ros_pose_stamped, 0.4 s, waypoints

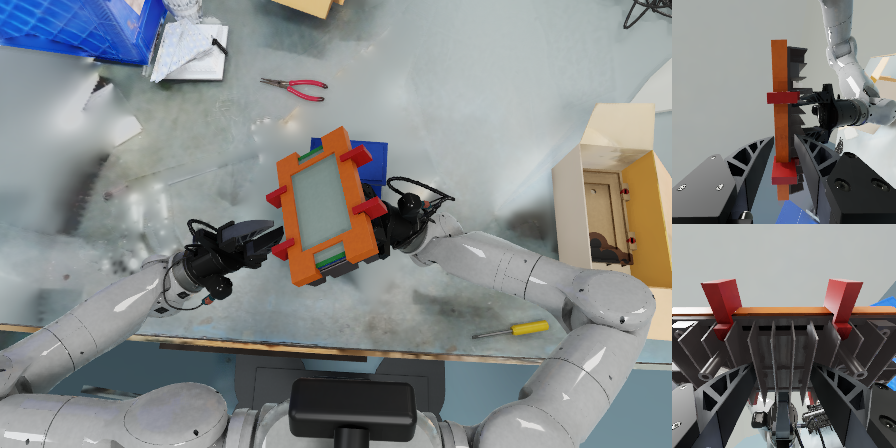R 348 33 345, 0 76 65, 94 23 -27, 54. L 316 134 322, 33 -83 45, -12 -51 -85, 36. Camera 99 18 1038, 31 2 -95, 5 -100 0
right_pose: {position: {x: 0.3483, y: 0.0333, z: 0.3452}, orientation: {x: -0.344, y: -0.237, z: -0.519, w: 0.746}}
right_gripper: {position: 0.0541}
left_pose: {position: {x: 0.3163, y: 0.1342, z: 0.3217}, orientation: {x: -0.173, y: 0.495, z: -0.851, w: 0.032}}
left_gripper: {position: 0.0355}

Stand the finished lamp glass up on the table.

right_gripper: {position: 0.0137}
left_pose: {position: {x: 0.3321, y: 0.0993, z: 0.3404}, orientation: {x: -0.172, y: 0.495, z: -0.851, w: 0.032}}
left_gripper: {position: 0.0353}
